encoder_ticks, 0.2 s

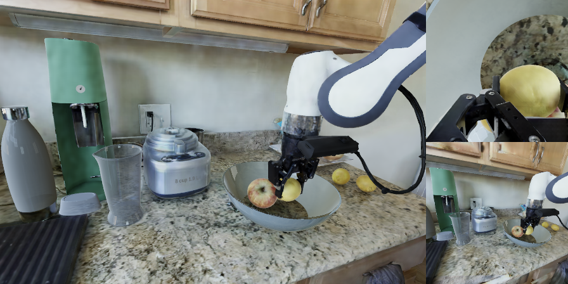R joints 20 13 9 -131 -5 145 35, 465 259 75, 1 -2 -100, 4 100 -2, 61. Camera 97 650 370, 87 -38 -32, -39 -92 5
2279,2192,2151,559,1988,3693,2448,61

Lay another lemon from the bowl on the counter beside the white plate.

2247,2073,2133,532,2041,3625,2448,21
